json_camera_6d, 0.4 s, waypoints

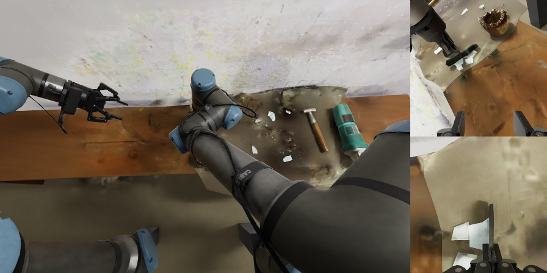R -12 -65 776, 0 33 94, 100 8 -2, 5. L -313 -97 617, 73 26 64, -44 89 14, 55. Camera 736, 1 -33 -95
{"right": {"position": [-0.012, -0.065, 0.776], "rotation": [0.088, -0.940, 0.328, 0.996, 0.085, -0.025], "gripper": 0.005}, "left": {"position": [-0.313, -0.097, 0.617], "rotation": [0.532, 0.381, -0.756, -0.438, 0.888, 0.140], "gripper": 0.055}}

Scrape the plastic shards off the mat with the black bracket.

{"right": {"position": [-0.037, -0.066, 0.777], "rotation": [0.089, -0.940, 0.329, 0.996, 0.086, -0.025], "gripper": 0.000}, "left": {"position": [-0.313, -0.097, 0.617], "rotation": [0.532, 0.382, -0.755, -0.437, 0.888, 0.142], "gripper": 0.056}}
